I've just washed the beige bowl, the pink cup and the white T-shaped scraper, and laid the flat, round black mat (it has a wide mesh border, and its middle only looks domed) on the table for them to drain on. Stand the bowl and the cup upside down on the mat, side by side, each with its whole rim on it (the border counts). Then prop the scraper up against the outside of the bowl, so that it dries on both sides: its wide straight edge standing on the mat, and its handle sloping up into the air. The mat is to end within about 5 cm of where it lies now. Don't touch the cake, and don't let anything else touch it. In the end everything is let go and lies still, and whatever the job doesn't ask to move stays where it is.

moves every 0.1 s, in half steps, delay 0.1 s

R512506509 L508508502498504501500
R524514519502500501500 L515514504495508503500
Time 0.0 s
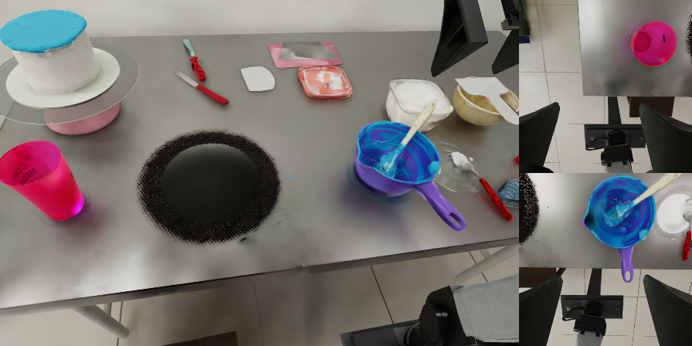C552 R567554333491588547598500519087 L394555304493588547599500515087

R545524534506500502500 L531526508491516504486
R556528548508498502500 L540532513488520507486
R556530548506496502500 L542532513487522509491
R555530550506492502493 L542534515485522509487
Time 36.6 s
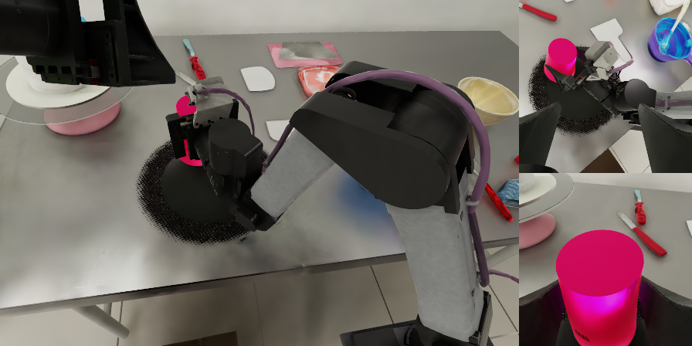C552 R473607359456497590590500544073 L470556323552546572585468459085

R500506500 L506500526495492497500
R500506500498500499516 L503500519497494497500
R500506500498500499516 L501504511496494499500
R500506500498500499513 L497502503
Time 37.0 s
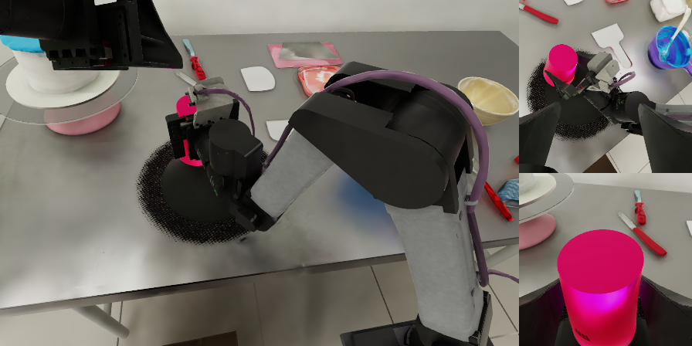C552 R473607359456496590590500544080 L471555327551546572586465462085

hold
hold
L499502504
hold
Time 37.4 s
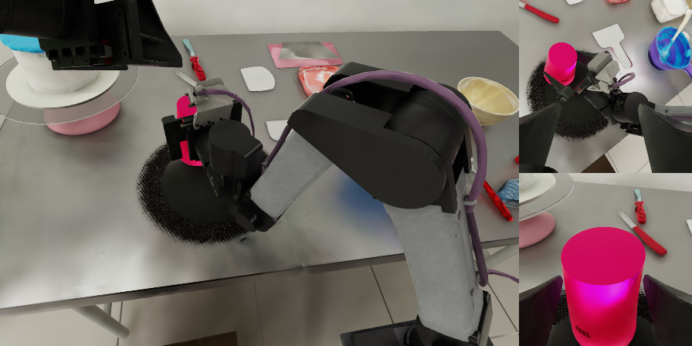C552 R473608359456497590590500544087 L470555327550547573586465463085

hold
R505488489
R509476480
R520452464
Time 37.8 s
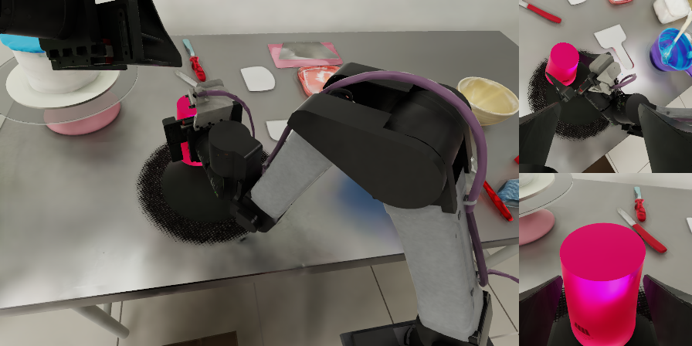C552 R474610358456499590590499544087 L470555328549547573586465464085

R524414455504500507500
R524396457508500510500
R535400460508502510494
R549416461504502507494
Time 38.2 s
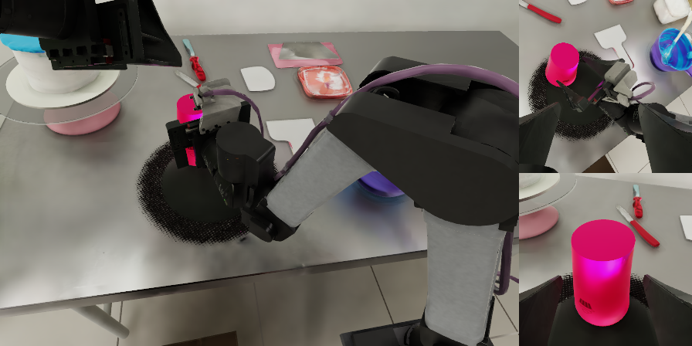C552 R477603351455500589589498545086 L470555328549547573587465464085

R557420463504502507495
R563420471504502507493
R570428477504500507493
R575434482504500507500
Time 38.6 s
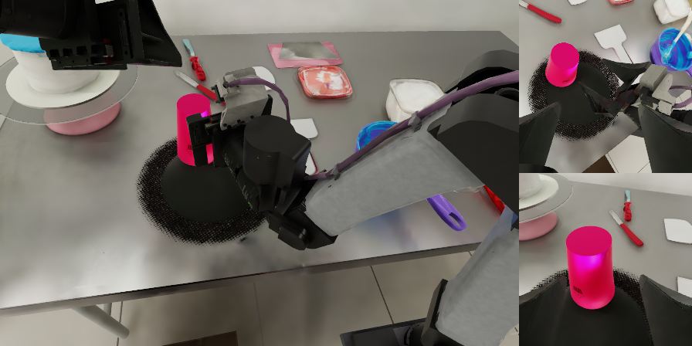C552 R487594344456501590590498544077 L470555328549547573587465464085

R554448491506500508500
R552454497506498508495
R563462498503496505495
R580456496503496505500
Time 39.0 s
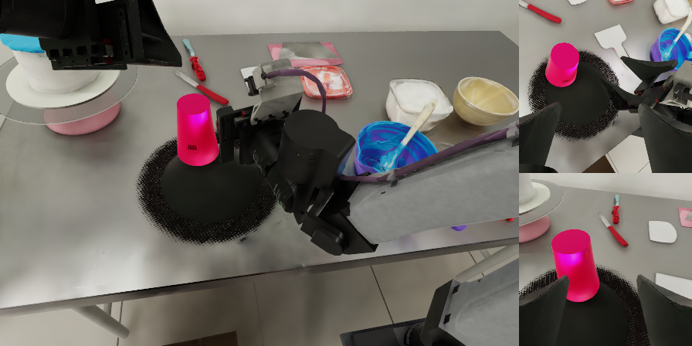C552 R497589343457500590590498543072 L470555328549547573587465464085

R552452497506494508500
R549458496506492508495
R558472499503492505495
R577468499503494505500
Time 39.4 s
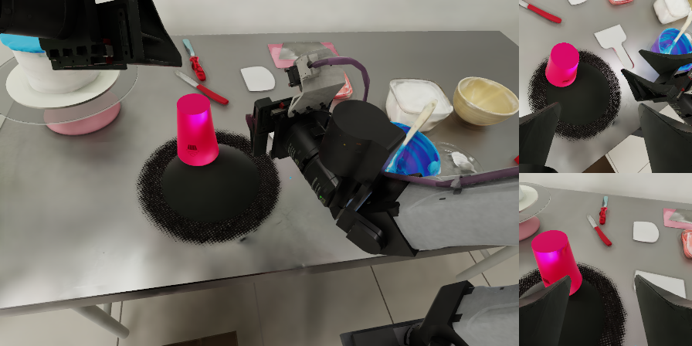C552 R509585343458500591591498542067 L470555328549547573587465464085

R550462497506492508500
R547466496505490503495
R554476498503490497495
R572474500503492495500
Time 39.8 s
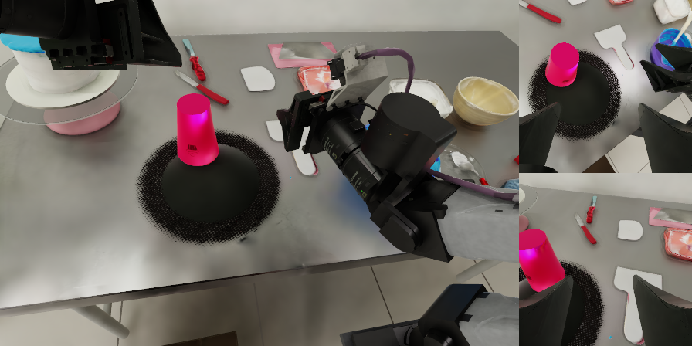C552 R521583344459501591591499541063 L470555328549547573587465464085

R546468498507490498500
R544474497504488491500
R554482500503488482500
R571470506506490479500
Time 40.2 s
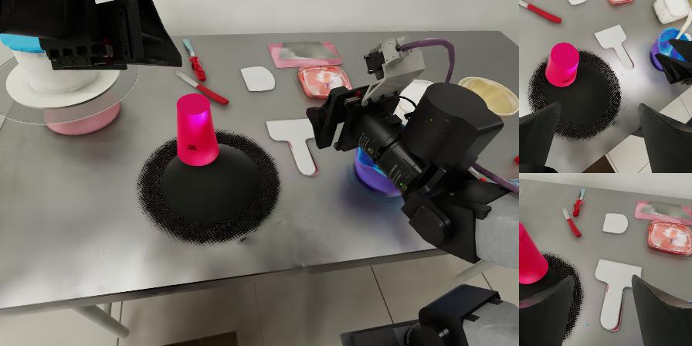C552 R533583345460506592592497540062 L470555328549547573587465464085

R542454505510488484500
R537446508511486482492
R548440513512486478492
R568440516511488472495
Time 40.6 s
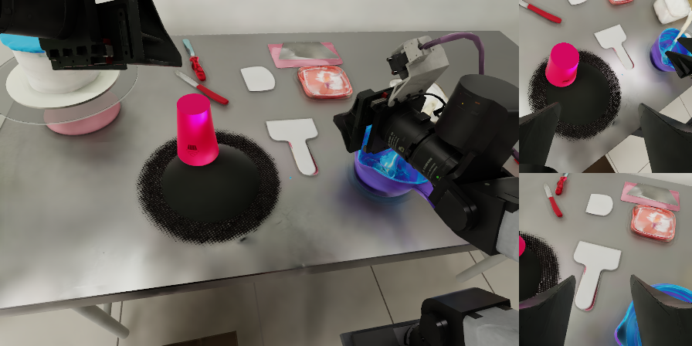C552 R544585345462516591591491540057 L470555328549547573587465464085

R543440511514486479500
R540440513515484475500
R552448514509486471500
R571452521509488467500
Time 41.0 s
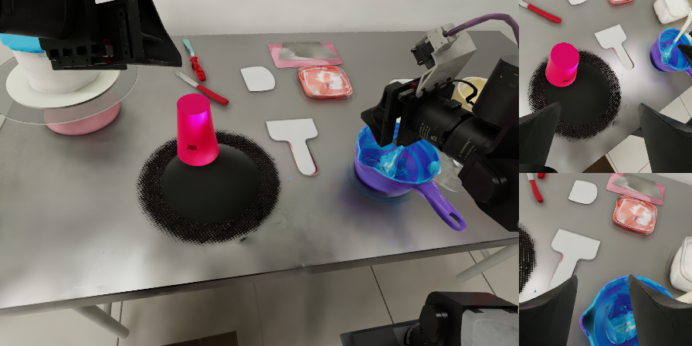C552 R555583347463523590589482541054 L470555328549547573587465464085

R547450516513486474500
R545452518511484472492
R555456518506484470492
R574454525505486466500
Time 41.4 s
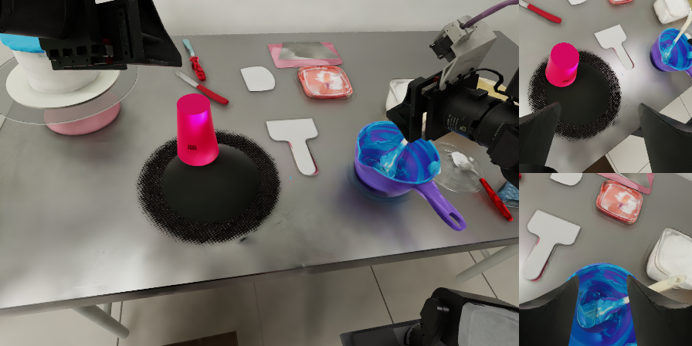C552 R566583349465532588586474544049 L470555328549547573587465464085

R552452522511486472500
R552452522511484472500
R560458522506484470500
R579460529505486466500
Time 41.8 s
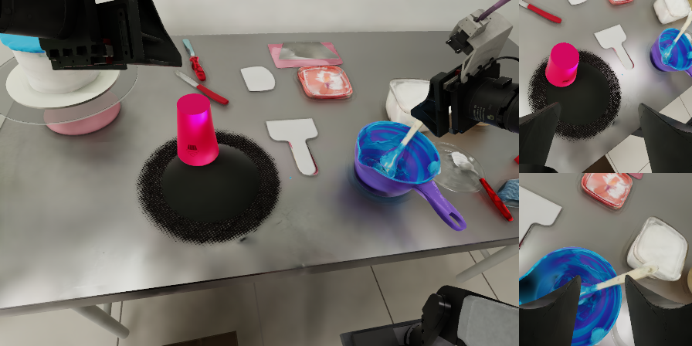C552 R577583351467542585582468548047 L470555328549547573587465464085

R557458525509486471500
R559460526509486471492
R565462527506486470492
R583466532502486468500
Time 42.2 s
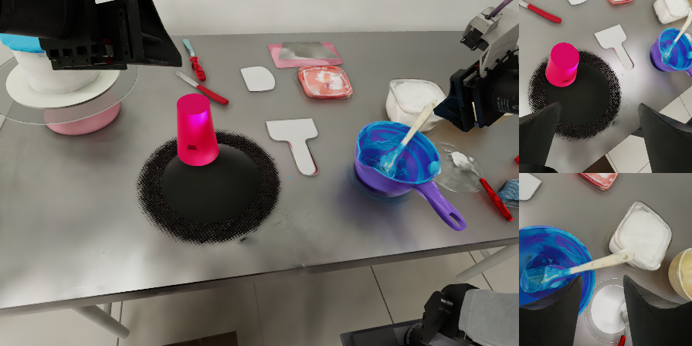C552 R587583354470550581576462552042 L470555328549547573587465464085

R561464526505486472500
R565466529505486472500
R572468531501486471500
R590474536498488468500
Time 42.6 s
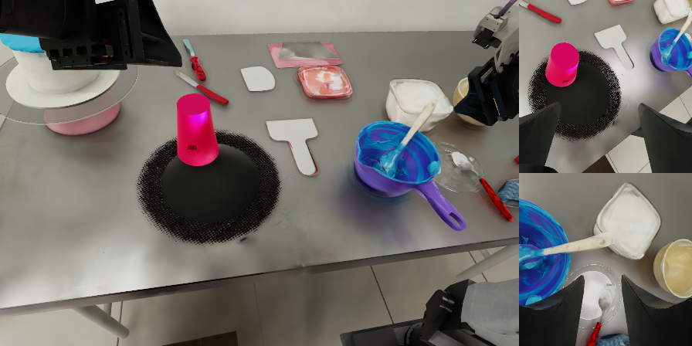C552 R598584357471559576570459559039 L470555328549547573587465464085

R569474528503490472500
R571476529501490471500
R577478528497488472500
R594484535493488469500
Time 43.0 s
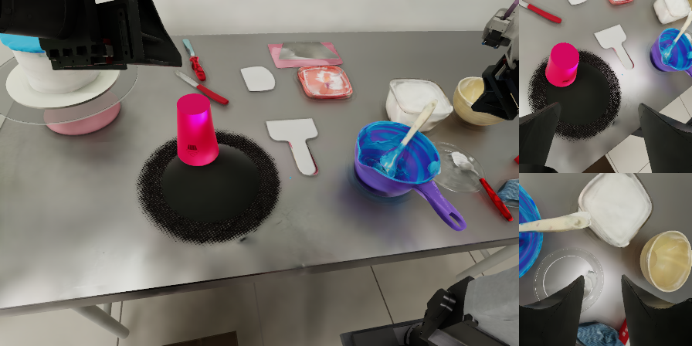C552 R608585360474567570563457565039 L470555328549547573587465464085

R575484528499490473500
R573488529497490472500
R577488530494488474500
R592496536491488473500
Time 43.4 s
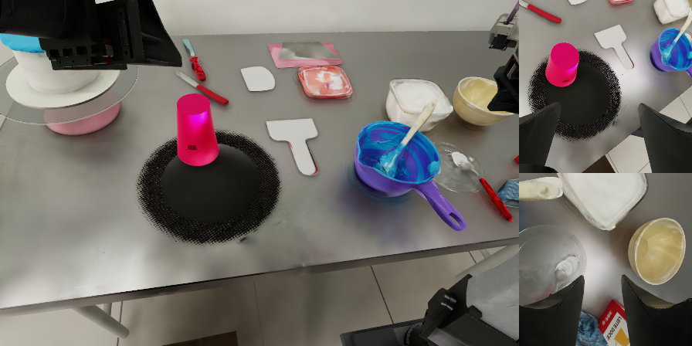C552 R618588364478574563555456571039 L470555328549547573587465464085

R572494525493490478500
R570500526494490476500
R572502531490488475500
R581512538488486474500
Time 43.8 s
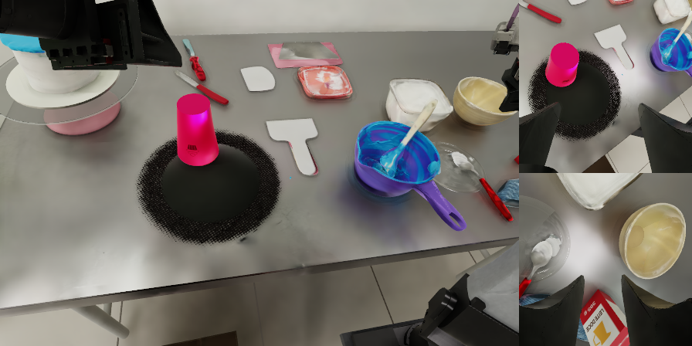C552 R628592368482582555548459578039 L470555328549547573587465464085

R561510526492490481500
R552512522492490481500
R544504522494490484500
R544506528494490484500
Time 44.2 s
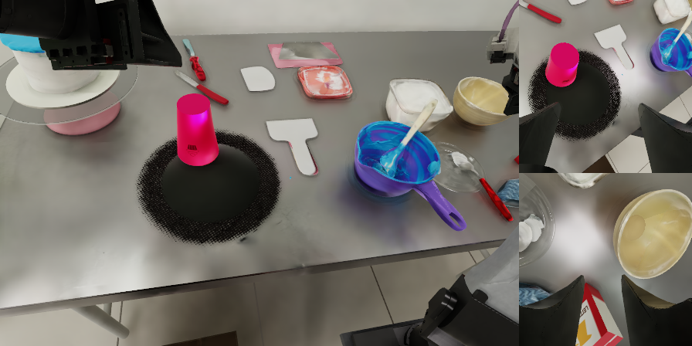C552 R636597372485588545541464584039 L470555328549547573587465464085

R535512524493490486500
R530510520497492489500
R525500517501492490500
R519494515502494492500
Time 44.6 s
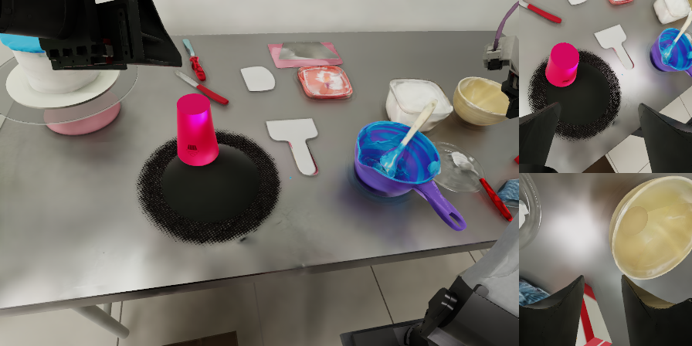C552 R641602375488591539537467587039 L470555328549547573587465464085

R515494514502494492500
R512498516500494494500
R511502515500494494500
R510504519500492494500
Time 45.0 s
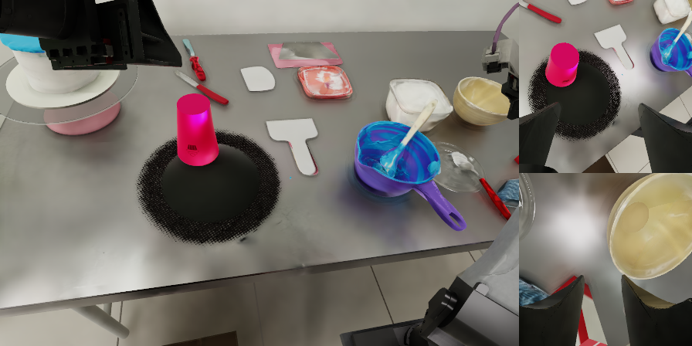C552 R643603375489592537535469588039 L470555328549547573587465464085

R506498516502494494500
R504490516505494495500
R501486513505496497500
R501484513507496498500
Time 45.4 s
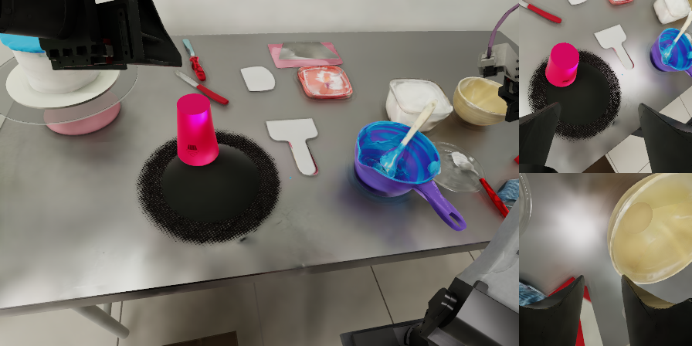C552 R644606376490593534534471589039 L470555328549547573587465464085

R501486513507496498500
R501488511505496497500
R499488510505496497500
R499488510504496499500
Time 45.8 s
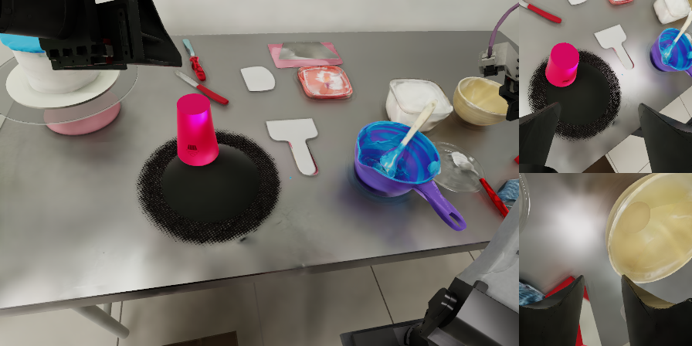C552 R644605377491593535533470589039 L470555328549547573587465464085

R498496506
hold
R496504499
R496504499
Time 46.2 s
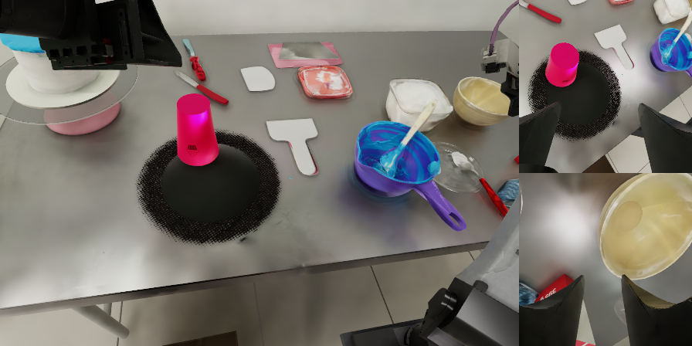C552 R644603378491593537531468589039 L470555328549547573587465464085

hold
hold
hold
hold
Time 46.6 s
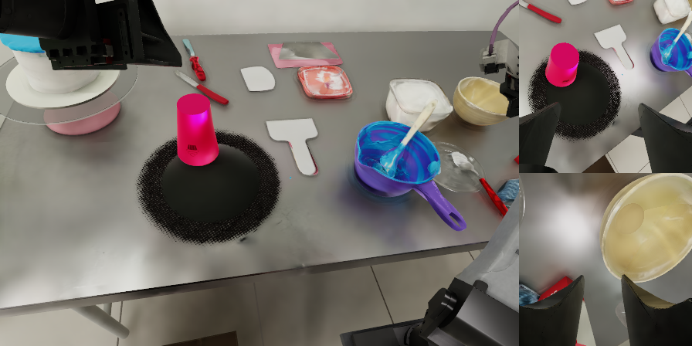C552 R644604378490593536531468590039 L470555328549547573587465464085

hold
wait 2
R499512502
R496524507
R492548514
